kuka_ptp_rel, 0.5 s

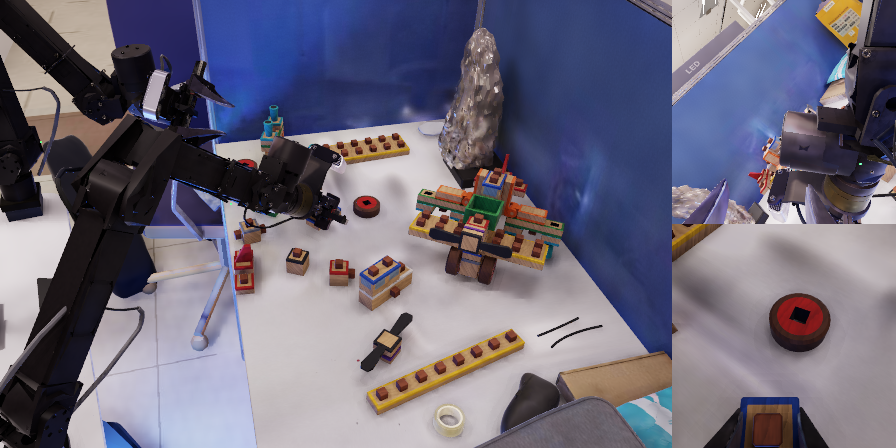R joints 33 131 89 5 6 4, 512 18 45, 70 35 -62, 45 -89 0, 31. L joints -21 83 33 57 28 48, 353 67 242, 61 -78 9, -50 -47 -73, 45. Camera 161 -819 740, 31 71 -63, 92 -40 0

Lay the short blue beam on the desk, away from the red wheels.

R: PTP_REL {A1 -8.16, A2 -13.73, A3 -17.07, A4 2.17, A5 -17.19, A6 -13.46}
R: GRIP(0.0)
L: GRIP(45.5)
